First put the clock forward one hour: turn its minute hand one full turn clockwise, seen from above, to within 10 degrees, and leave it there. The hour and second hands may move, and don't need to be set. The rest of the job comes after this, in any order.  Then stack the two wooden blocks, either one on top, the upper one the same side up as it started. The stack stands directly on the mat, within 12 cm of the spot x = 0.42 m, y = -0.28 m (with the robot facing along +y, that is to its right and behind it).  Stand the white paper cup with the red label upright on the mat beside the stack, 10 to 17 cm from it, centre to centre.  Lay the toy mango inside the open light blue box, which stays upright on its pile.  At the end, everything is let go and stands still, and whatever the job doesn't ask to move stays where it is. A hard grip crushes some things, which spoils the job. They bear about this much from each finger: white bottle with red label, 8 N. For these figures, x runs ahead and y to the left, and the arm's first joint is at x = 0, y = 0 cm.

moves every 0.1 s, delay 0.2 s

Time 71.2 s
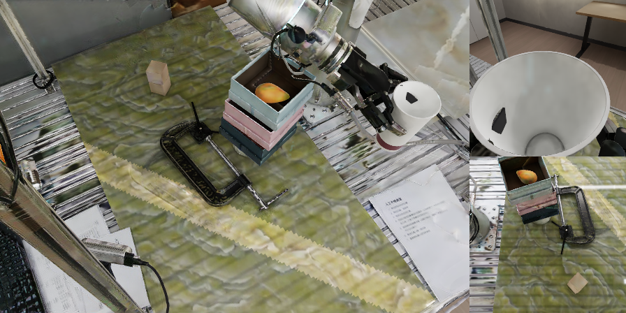C560 R590663368579542456549499587082e582563495

R443467514498516501500
R442468515498516501500
R440472517498516501500
R440478520498516501500
R439485522498516500500
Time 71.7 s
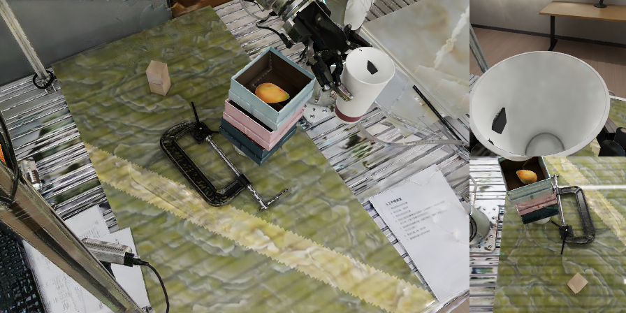C560 R566651375567543439568499574082e597570503

R439490524499515500500
R439494526499515500500
R440496527499515500500
R441498530499515500500
R441498532500516500500
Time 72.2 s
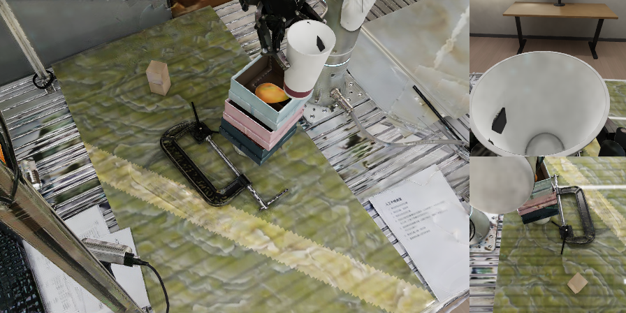C560 R535645388547543423585501553082e603570501

R442498534500516499500
R445498537499515500500
R447499540499516500500
R448499543500516500500
R453504545500516500500
